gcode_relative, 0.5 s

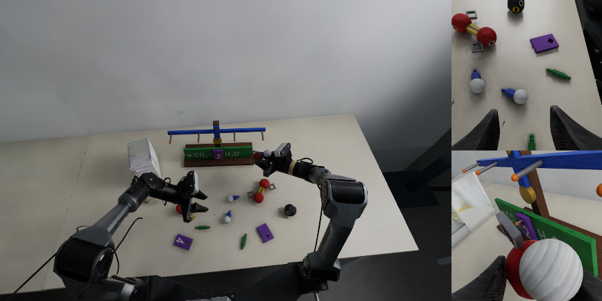R 422 -184 156, 57 78 -27, 72 -63 -29, 45. L 241 45 183, -6 -71 -70, -99 -3 11, 43. Camera -87 -25 983, 56 -3 -83, -9 -100 -3

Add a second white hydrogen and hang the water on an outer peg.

T1 G91 G1 X13.4 Y-22.8 Z4.2 A1.6 B0.2 C-2.6 S0.0
T2 G91 G1 X0.0 Y0.0 Z0.0 A0.0 B0.0 C0.0 S43.8
